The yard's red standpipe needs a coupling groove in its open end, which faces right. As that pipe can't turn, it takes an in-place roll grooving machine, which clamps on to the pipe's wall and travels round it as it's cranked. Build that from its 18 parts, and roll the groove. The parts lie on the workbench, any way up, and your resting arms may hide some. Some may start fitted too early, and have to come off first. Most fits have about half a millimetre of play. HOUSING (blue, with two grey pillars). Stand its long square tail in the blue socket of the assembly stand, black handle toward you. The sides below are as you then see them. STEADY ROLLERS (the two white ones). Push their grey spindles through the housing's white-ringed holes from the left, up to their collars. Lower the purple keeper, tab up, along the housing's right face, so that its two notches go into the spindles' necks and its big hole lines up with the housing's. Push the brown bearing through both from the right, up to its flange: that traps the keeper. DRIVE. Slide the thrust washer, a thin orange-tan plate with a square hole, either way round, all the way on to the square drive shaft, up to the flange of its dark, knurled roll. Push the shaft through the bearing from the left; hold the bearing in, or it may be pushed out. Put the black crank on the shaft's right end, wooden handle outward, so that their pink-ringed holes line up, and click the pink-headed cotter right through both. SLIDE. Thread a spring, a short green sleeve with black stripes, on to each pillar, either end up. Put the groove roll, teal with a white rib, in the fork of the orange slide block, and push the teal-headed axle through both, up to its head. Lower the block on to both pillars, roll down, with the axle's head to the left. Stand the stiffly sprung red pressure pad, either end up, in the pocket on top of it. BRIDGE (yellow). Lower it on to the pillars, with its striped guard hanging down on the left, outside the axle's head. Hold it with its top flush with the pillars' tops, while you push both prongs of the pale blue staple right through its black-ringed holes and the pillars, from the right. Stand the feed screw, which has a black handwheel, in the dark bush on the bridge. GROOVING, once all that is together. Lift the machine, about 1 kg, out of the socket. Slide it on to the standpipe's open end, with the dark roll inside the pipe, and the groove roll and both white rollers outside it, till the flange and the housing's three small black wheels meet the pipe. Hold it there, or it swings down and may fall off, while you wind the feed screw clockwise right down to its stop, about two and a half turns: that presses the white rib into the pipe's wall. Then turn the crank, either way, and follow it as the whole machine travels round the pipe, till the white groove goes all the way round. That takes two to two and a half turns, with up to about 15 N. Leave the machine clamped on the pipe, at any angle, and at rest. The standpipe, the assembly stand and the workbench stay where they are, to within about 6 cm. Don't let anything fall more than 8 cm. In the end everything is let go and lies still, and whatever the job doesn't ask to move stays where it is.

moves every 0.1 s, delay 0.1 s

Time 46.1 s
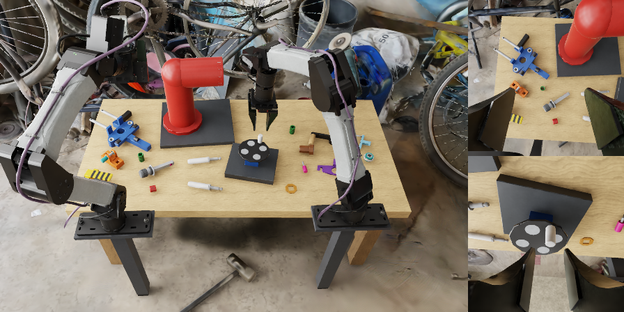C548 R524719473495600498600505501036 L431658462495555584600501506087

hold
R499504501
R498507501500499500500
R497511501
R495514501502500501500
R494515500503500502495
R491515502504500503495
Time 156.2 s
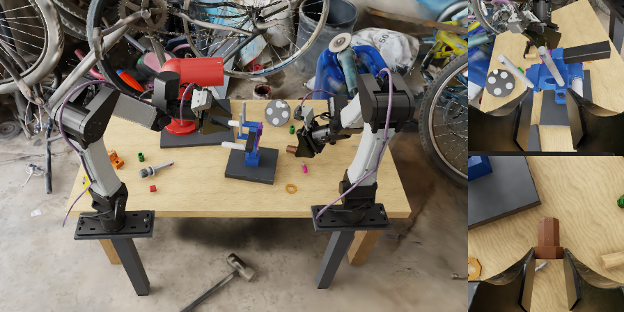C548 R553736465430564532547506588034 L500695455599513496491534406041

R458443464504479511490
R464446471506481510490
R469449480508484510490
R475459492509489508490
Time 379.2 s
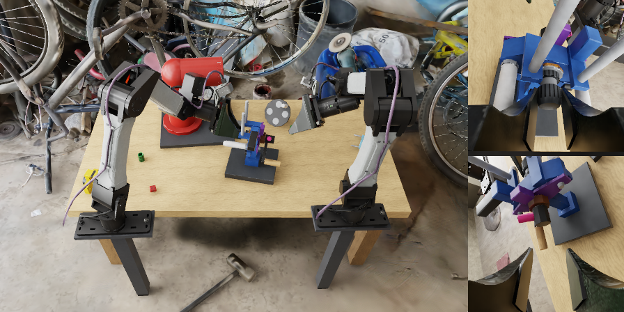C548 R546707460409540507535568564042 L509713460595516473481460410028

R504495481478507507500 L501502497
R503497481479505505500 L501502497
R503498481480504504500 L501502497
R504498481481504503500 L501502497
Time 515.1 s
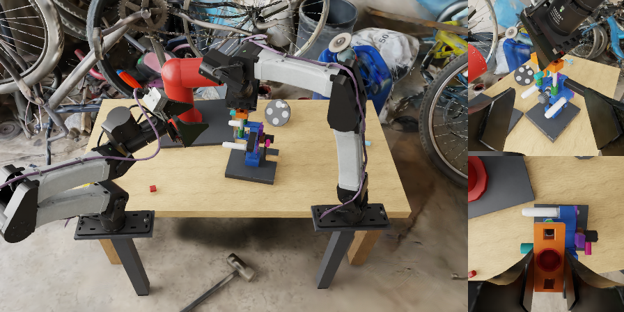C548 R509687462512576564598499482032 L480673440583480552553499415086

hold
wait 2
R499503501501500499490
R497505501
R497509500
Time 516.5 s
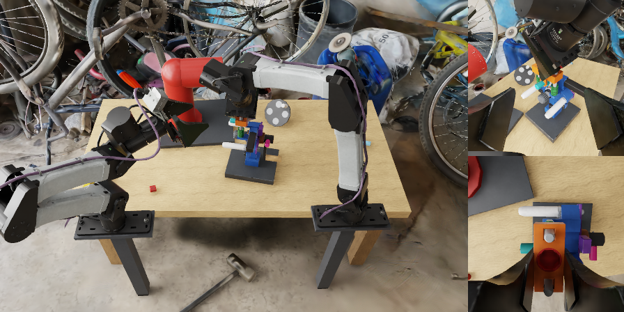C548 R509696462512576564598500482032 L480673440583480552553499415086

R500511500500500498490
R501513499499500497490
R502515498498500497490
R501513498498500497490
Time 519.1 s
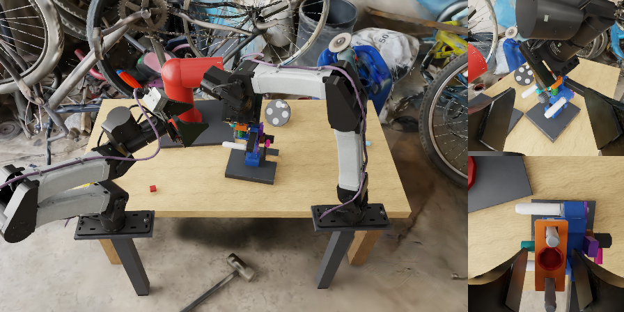C548 R509700461512577562598498482055 L480673440583480552553499415086

R501497501
R501497501
R501497501
R501497501
R500497501
R500497501
R499497501
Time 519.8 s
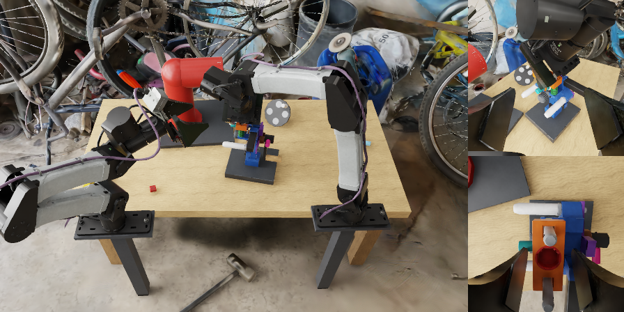C548 R510700461513577562598497482055 L480673440583480552553499415086

R498498501
R498498501
hold
hold
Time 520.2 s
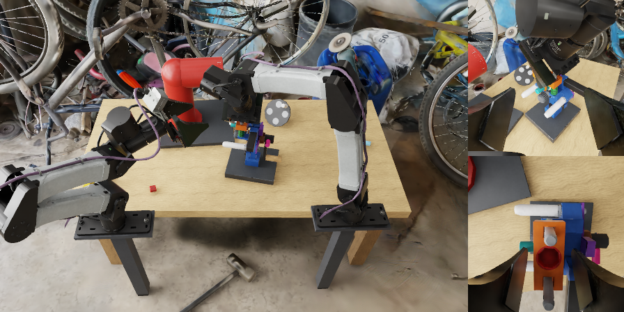C548 R510699462513577563598498482055 L480673440583480552553499415086

hold
hold
R503496495499500499500 L501515502496497504490
R507491491498500497500 L501530504492494509490
R506484490499500497500 L501556499487493518483
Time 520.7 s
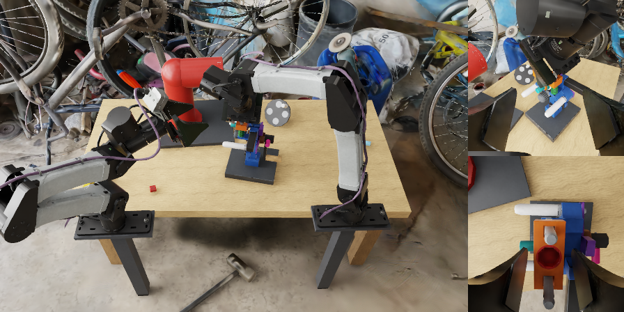C548 R510698461514577563598496483055 L480676440583485554555498416075

R505480491 L502577494484492526488
R503477494501499499500 L498595484482494536482
R502476497502499500500 L493608476480496543488
R504475498502495499500 L485609467478500548483
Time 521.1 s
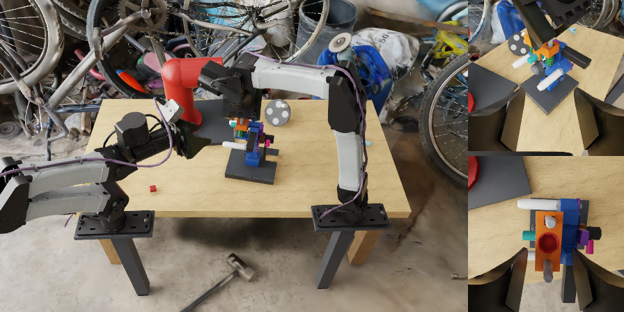C548 R509691459513576564599496485055 L483699433582519554555499416052

R505473498502492499500 L479604459476503551489
R515464503498486500500 L471584459475506552493
R523452508495482503500 L468561461475508552500
R537467509492480502500 L456541474480509552500
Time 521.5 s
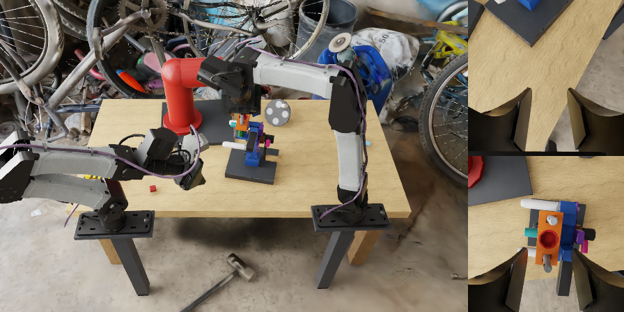C548 R512684461507577563600494497055 L477723422562570536547504412044

R550490511491480499500 L444533479483513554500
R545519509491489498500 L431523482483518555500
R530536511493499501500 L425513485482522555500
R513532511495504504500 L425501491478521553500
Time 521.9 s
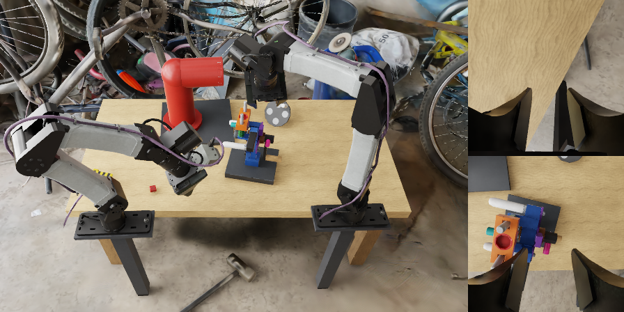C548 R528687463509582556599487503055 L465729420527594521535511407044

R508523508497506505500 L426494495475519551500
R501509506499504507500 L436493511476510547500
R498506504499502506500 L445495523479503543500
R497504503499502506500 L458504528484499534500
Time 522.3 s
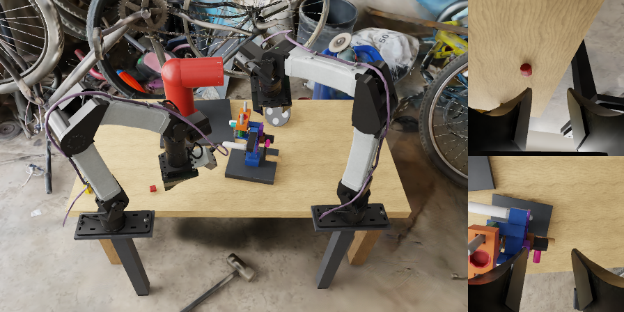C548 R531692465512583554599486500055 L451729427488599500526503403044

R497504502500502506500 L468510526489498526500
R497504503500502506500 L475511509491500518500
R497504503500502506500 L479510496492502512500
R497502502500502505500 L483505490493503509500
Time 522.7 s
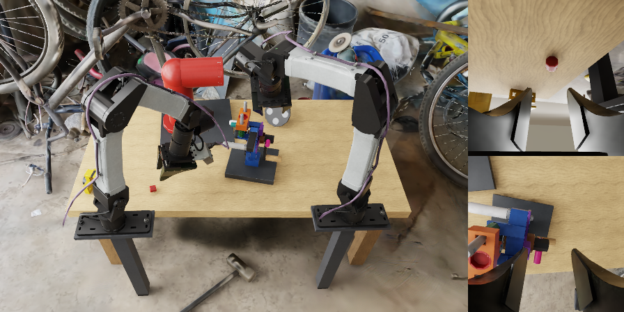C548 R530693465511584553599487500055 L447733436473596494530502405044

R497499501500501505500 L486502490494502508500
R498498500500500503500 L485502490494502508500
R500498500 L485502489494502508500
R501497499 L486502489494502507500
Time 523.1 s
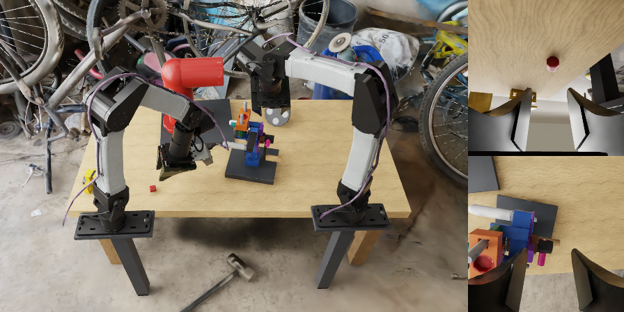C548 R529694466509585553600490499055 L447733436472596494529502404044

R501497499 L486502489494502507500
R502497499 L487501489494502507500
R501498499 L488500490495501506500
L490498491496501505500
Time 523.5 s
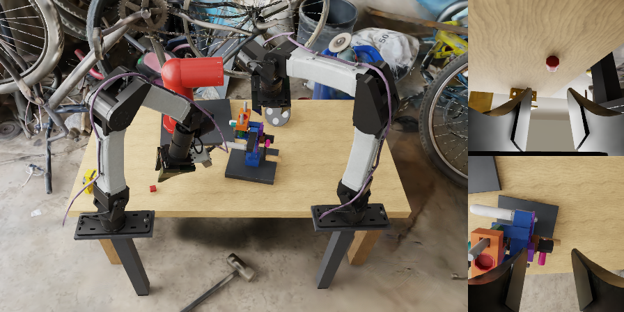C548 R530693465508584553600491499055 L445734435469595492528501404044

L493497493497501503500
L496498496498500502500
L498498498
hold
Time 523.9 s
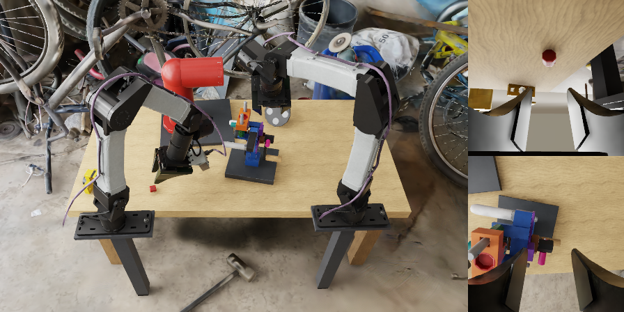C548 R530693465508584553600491499055 L443734433466594490528499404044

hold
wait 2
L504507505502499497500
L508514509503499495500
L506525509504499495500
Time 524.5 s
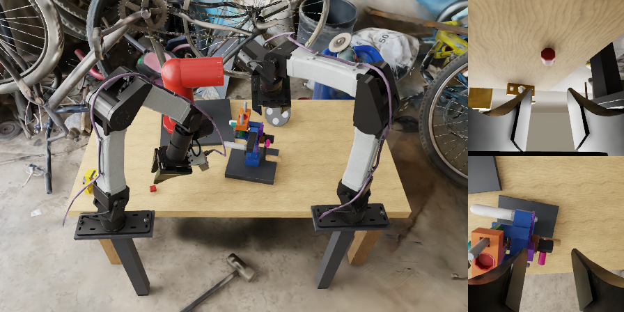C548 R530693465508584553600491499055 L443735434466593489528499404044

L504534508504499495500
L502533505503500496494
L502528506503500496494
L504523507504500496494
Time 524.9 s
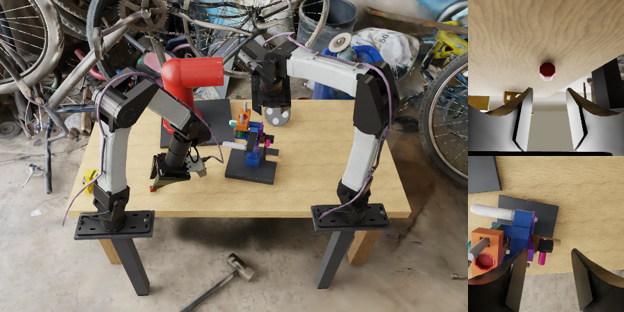C548 R530693465508584553600491499055 L440742432465593488529498404038

L504521507503500496500
L502518504502500497500
L501515502501500498500
L502511503
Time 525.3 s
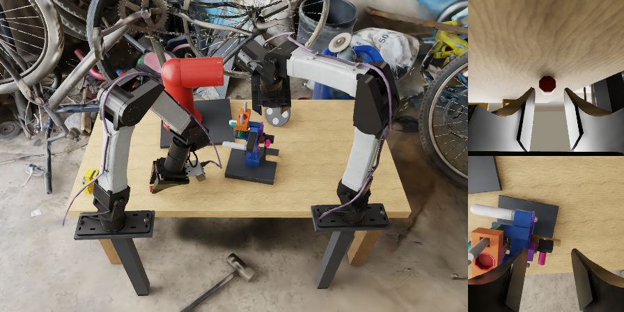C548 R530693465508584553600491499055 L439746431465593487529497404036

L504508505503500498500
L505506506503500497500
L505506505503500497500
L505506505503500497500
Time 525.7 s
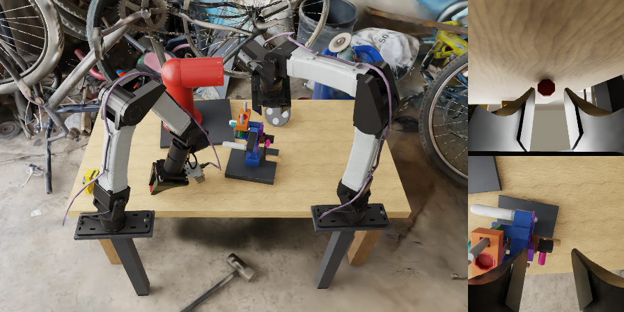C548 R530693465508584553600491499055 L439747431465593487529497404036

L505505505503500497500
L504504505502500498500
L503503503
L502502502
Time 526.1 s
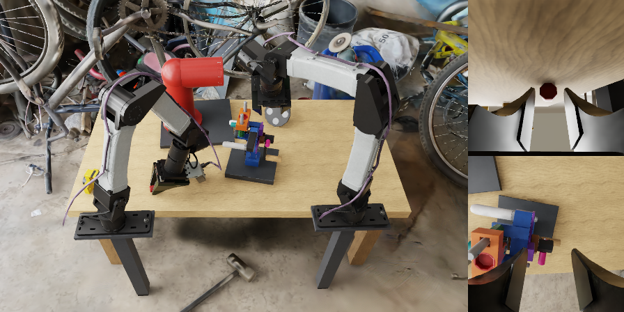C548 R530693465508584553600491499055 L440748432466593489529499404036

hold
hold
hold
hold
L500500500500500500464
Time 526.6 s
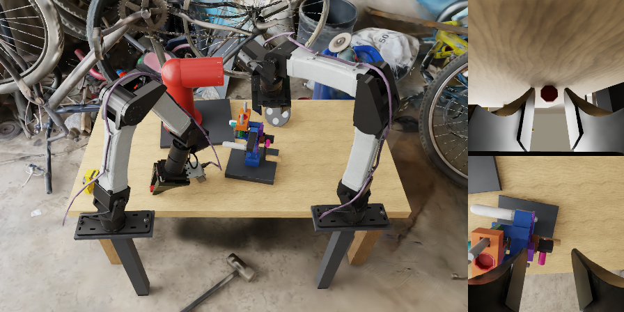C548 R530693465508584553600491499055 L440748432466593489529499404036

L501500500500500500464
L501499500500500500481
L500499500500500500481
L501499501500500500481
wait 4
R492499501499500508500 L498492497499500501490
R484498502498499516500 L495485494497500502490
R479492500496498530500 L494477493496500503490
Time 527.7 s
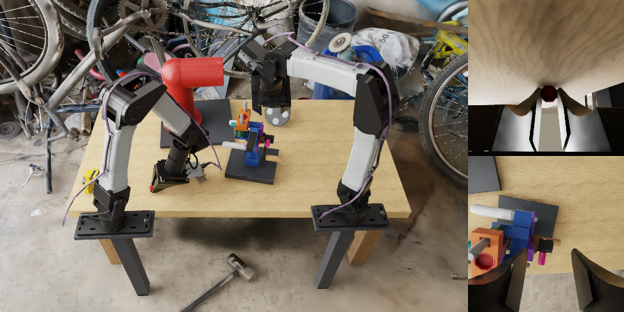C548 R529693466504585552600496499055 L440747432465593487529498404019

R475486500495497542500 L494470492497500503490
R476473497497494552500 L494461493497499503490
R473462497499491559500 L493454492497499504490
R475457494503487559500 L498442496500499504490
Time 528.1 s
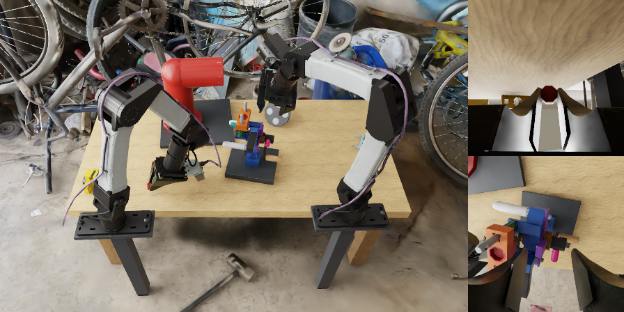C548 R529690465470583548593537495055 L439739432464592486529496404019

R478454491507484557500 L501432498503498504490
R482457486511481551500 L507431504508497502490
R487457483514479547500 L510435506511497501490
R490463482514481539500 L511440506513495501490
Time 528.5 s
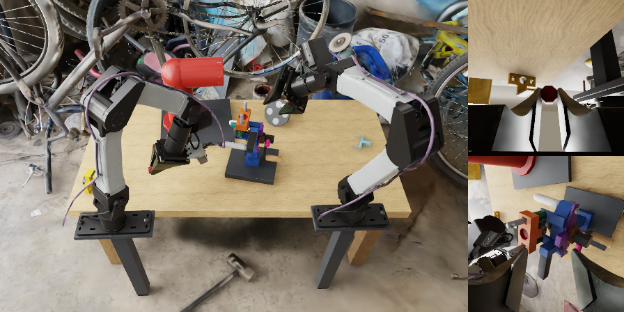C548 R531685463439563548572569501055 L444723436466594493530503405019

R494468482513483531500 L511442507515494502490
R495477483510486522500 L520435514524491497490
R497484486507490515500 L528428520533488492490
R496487489506492511500 L544425529543484481490
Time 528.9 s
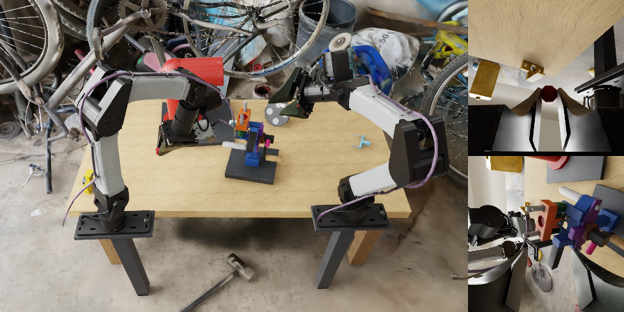C548 R532683460424547546556583509055 L455703443472595515536525410019

R494487492505493509500 L556426535550480473490
R494487494506494507500 L564436537550477466490
R494487495506494507500 L573444540550476459490
R495488495506495506500 L576449538546476453490
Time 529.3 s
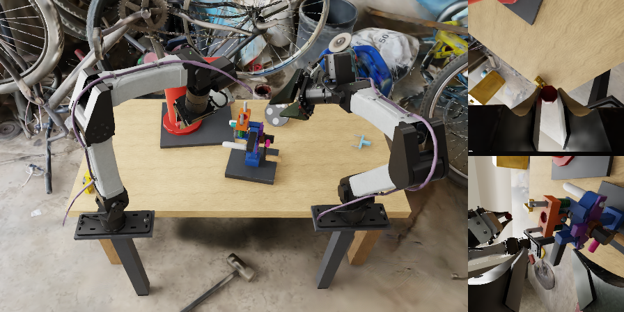C548 R532683459422545544554584510055 L473689452490585552558547433019

R495488495505495506500 L578446536544476448490
R496489496505496505500 L577442532540477444490
R497491498504497504500 L574439527537478441490
R498495499503498503500 L567442522532479441490
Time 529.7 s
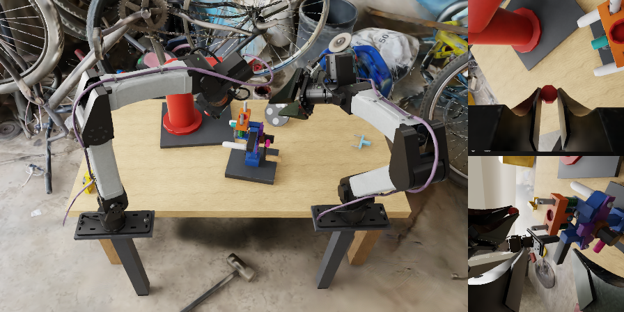C548 R531680458419539543550585515055 L494680459509563577584536460019

R499498500 L560447517528481442490
L549458513523484447490
L541465510520486452490
L530477507515490461490
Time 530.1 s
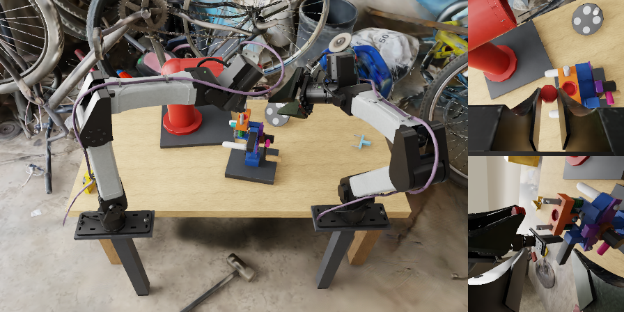C548 R531679458418538543548586517055 L506678461517545587596513474019

L522486504512492469490
L514493503509494477490
L511497501507496481490
L509499501506497484490
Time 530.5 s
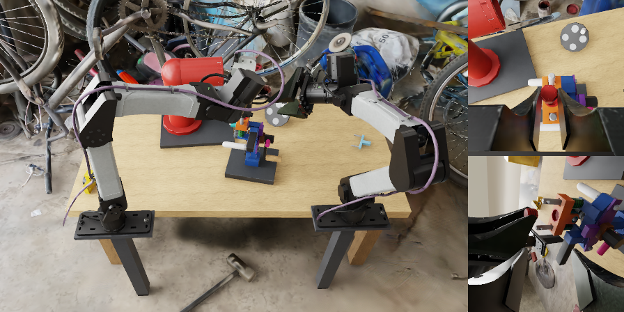C548 R531679458418538543548586517055 L509683462519538591598501479019

L508502500505498486490
L507503500504498488490
L506503499504498490490
L507498500504498491490
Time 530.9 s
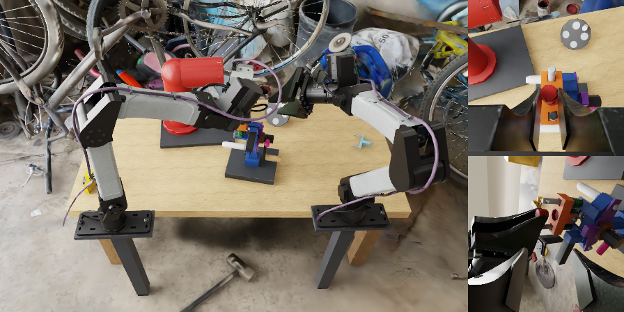C548 R531679458418538543548586517055 L508688462518538591598501480019

L508494500504498490490
L508491501504498490490
L507491500504498490490
L507491500504498490490
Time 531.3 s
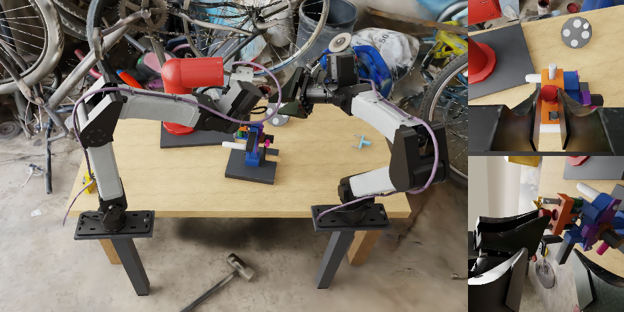C548 R531679458418538543548586517055 L508689462518538591598501480019

L507491500504498490490
L507490501503499491490
L507489502503499492490
L505490502502499494490
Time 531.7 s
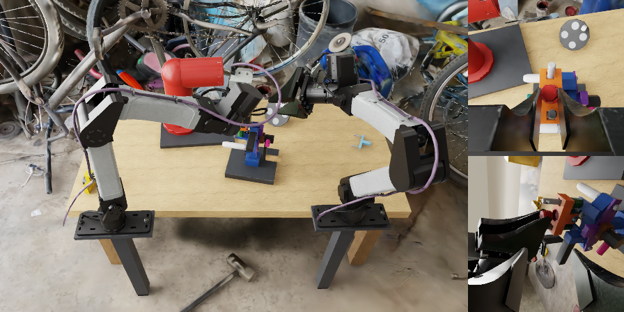C548 R531679458418538543548586517055 L509688461519535592598496481019

L503493501502500496490
L502495500
L501497500
L500498499
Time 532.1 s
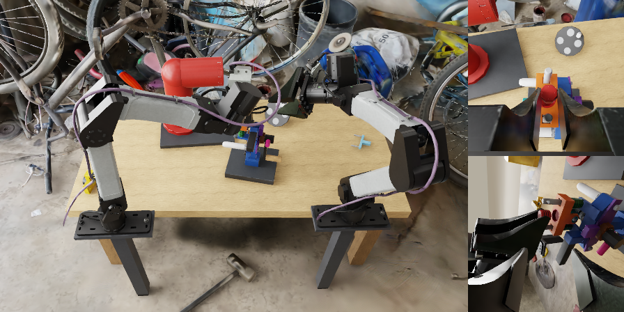C548 R531679458418538543548586516055 L511687462520533592598493482019

hold
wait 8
L499500500500501502490
L498502500500501504490
L499504500500501505490
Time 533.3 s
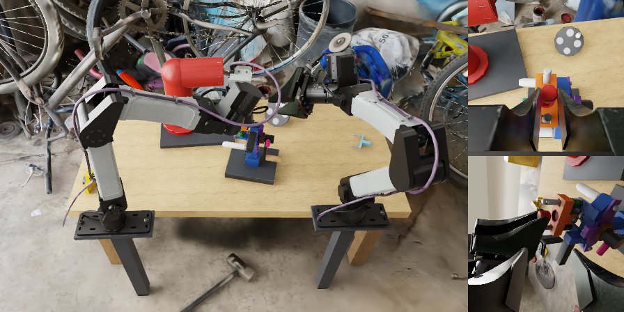C548 R531679458418538543549586516055 L510687462520533592598494481020

L499507500500501505490
L499508500500501504490
L500510500
L501508500
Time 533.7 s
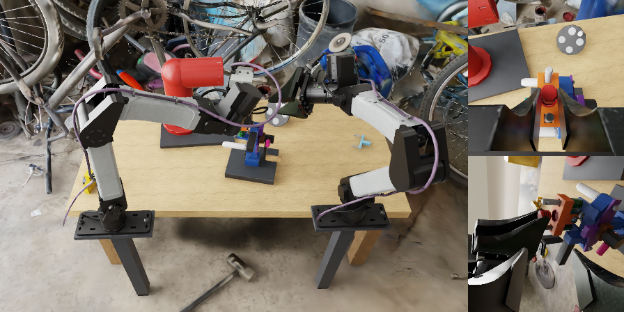C548 R531680458418538543549586516055 L510688462520534592598498480020

L502505501
L502504501
L502504501
L503504501
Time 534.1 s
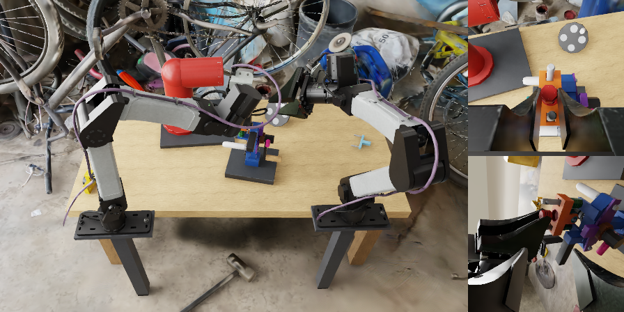C548 R531680458418538543549586516055 L509689461519534592598499480020

L503503501
L503503501
L502503501
L502504500
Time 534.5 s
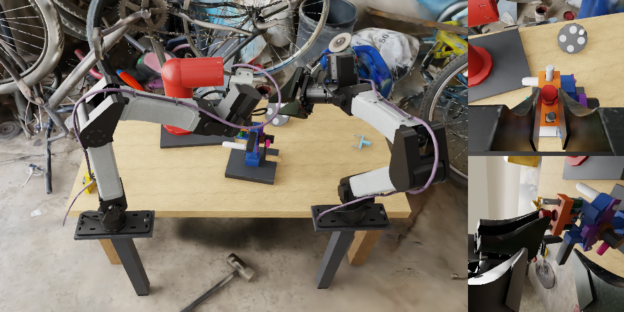C548 R531680458418538543549586516055 L510688462520533592598497480020

L501504500
L501505500
L501505500
L501504500
L500502500
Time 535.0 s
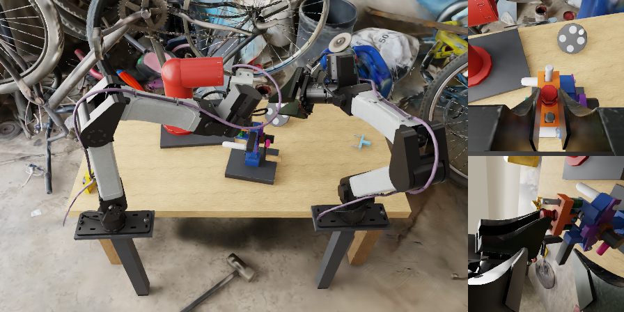C548 R531680458418538543549586516055 L510689462520534592598498480020

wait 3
L501501500
L501502500500500499490
L501504501
L501506501
L500507500
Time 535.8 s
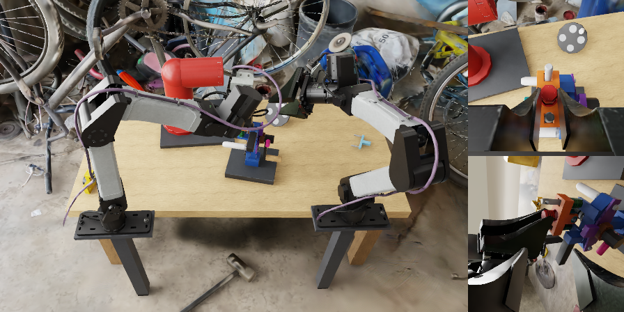C548 R531680458418538543549586516055 L510690462520533592598498480020

L500508500499500500490
L500505500
L501503500
L500503500
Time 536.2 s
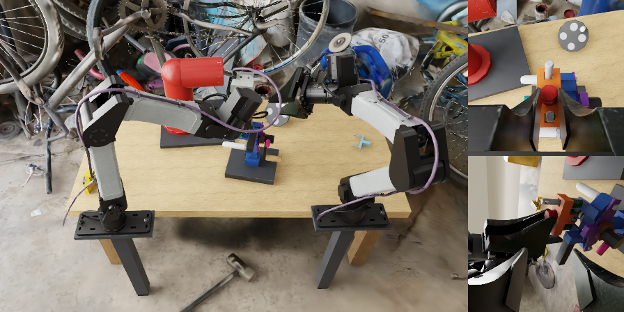C548 R531680458418538543549586516055 L510691462520534592598498480020

L500503500
L500503500
L500503500
L500502500
L500503500
L500503500
L500502500
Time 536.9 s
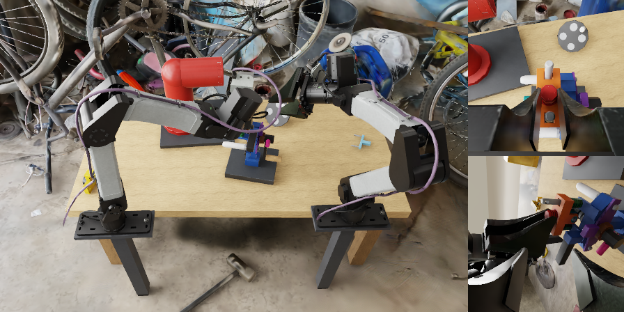C548 R531680458418538543549586516055 L510691462520533592598498480020

L500502500
L500502500
L500502500
L500504500499500502490
L499505501498501504490
L499504501499501503490
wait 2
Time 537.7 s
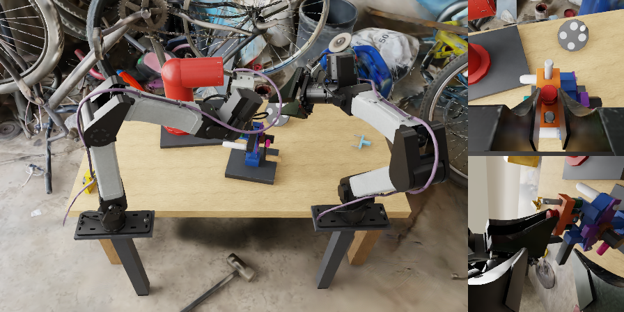C548 R531680458418538543549586516055 L510692462519534592598498480020

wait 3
L500501499499501502524
L500501499499501502524
L500501500499501502521
hold
hold
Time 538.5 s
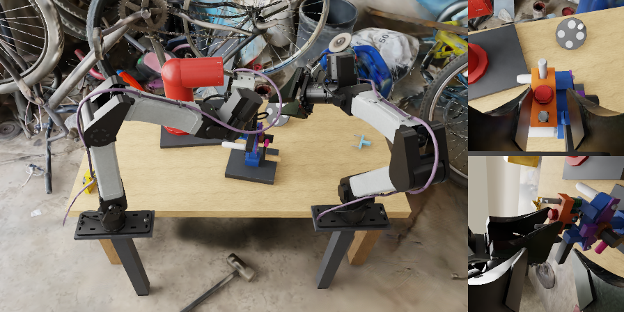C548 R531680458418538543549586516055 L511692461521535591598498478042

hold
L498500501
hold
hold
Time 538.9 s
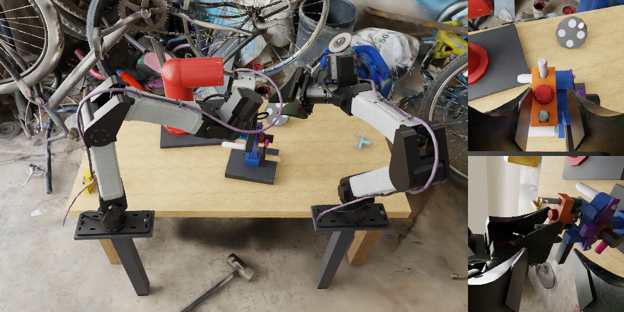C548 R531680458418538543549586516055 L511692461521535591598499478043

hold
hold
hold
R506507503494505498500
R513515506488509496500
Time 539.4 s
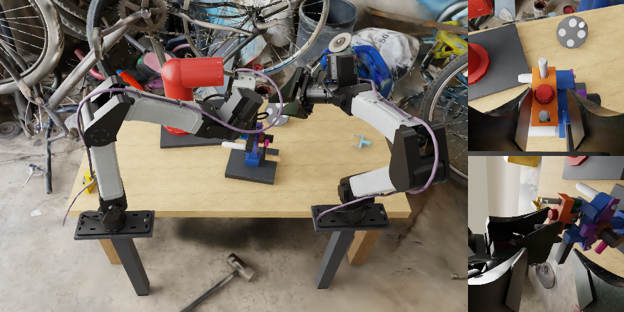C548 R531680458419539543549586515055 L511693461521535591598500478043

R529525515479519494491
R541533522472527492491
R554538529467535491490
R562538532465540491500
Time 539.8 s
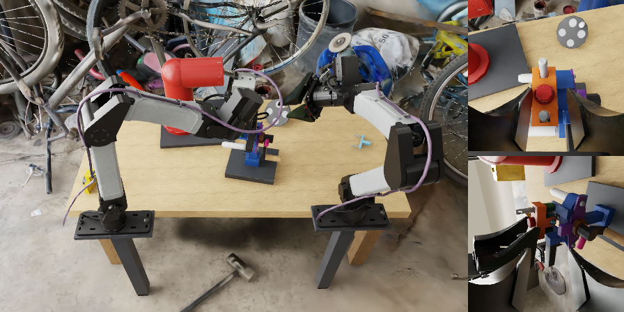C548 R543690463433555550555582483045 L511693461521535591598500478043

R569534532466543492493 L498500500
R572534531466544492500 L497501500500499501500
R575536526465544492500 L496498495
R576537523465544492500 L494494490
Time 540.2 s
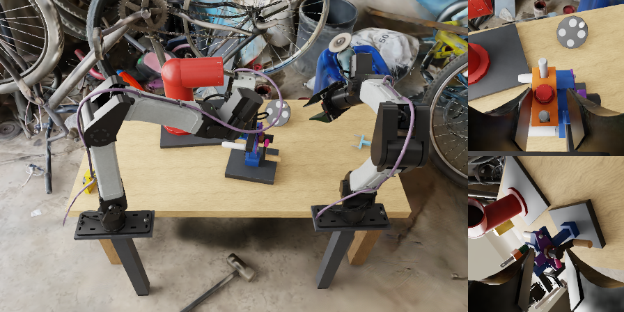C548 R566701474463577551541563435038 L511693461521536591598500478043

R579539516464545492500 L493489485501499500511
R580539510464545492500 L493482482502498498511
R581539505463545491500 L497472477504500491518
R581539501463544491500 L498466474505503487512
